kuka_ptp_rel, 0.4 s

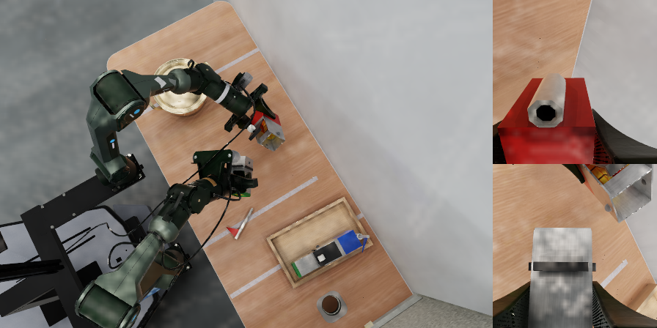R joints 30 70 -37 -30 32 -9, 280 -50 136, 59 6 -81, 72 -49 49, 42. L joints 9 110 -57 -86 52 -6, 420 59 99, 51 -69 -51, 78 13 61, 48. Camera 213 -201 1102, 10 18 -98, 87 -49 0

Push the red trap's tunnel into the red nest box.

R: PTP_REL {A1 -10.68, A2 6.86, A3 -4.61, A4 -5.21, A5 -12.77, A6 -17.83}
R: GRIP(0.0)
L: GRIP(3.2)
